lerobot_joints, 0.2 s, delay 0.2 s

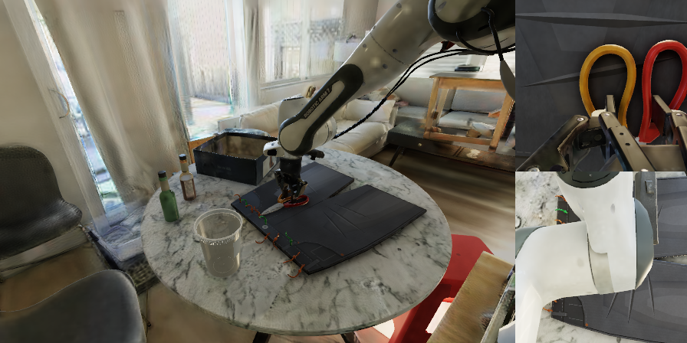R joints -15 38 15 -105 -13 142 -84, 642 -13 28, 0 1 -100, -100 0 0, 40. Camera 112 516 515, 72 -53 -45, -61 -79 -3
{"j1.pos": -15.2, "j2.pos": 37.8, "j3.pos": 14.6, "j4.pos": -105.4, "j5.pos": -13.3, "j6.pos": 141.8, "j7.pos": -83.6, "grip.pos": 45}

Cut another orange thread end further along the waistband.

{"j1.pos": -14.3, "j2.pos": 37.9, "j3.pos": 14.0, "j4.pos": -105.3, "j5.pos": -13.4, "j6.pos": 141.5, "j7.pos": -82.8, "grip.pos": 65}
